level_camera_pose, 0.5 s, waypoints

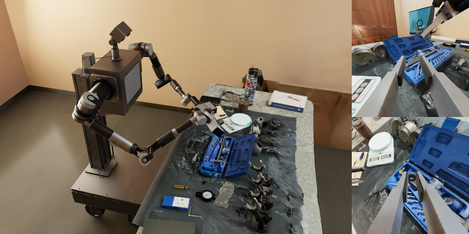R 284 1166 1552, 59 72 36, 38 15 -91, 11. L 251 1192 1691, 51 17 -84, -85 0 -52, 23. Base. Head 0 43. Camera 1304, 0 56 83, 100 0 0
R571792638559572536538515409011 L563798673551517416415500448023 B500500500 E500500

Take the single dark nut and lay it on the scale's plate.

R563789671554570547551517416006 L563798673551516416415500448023 E500499
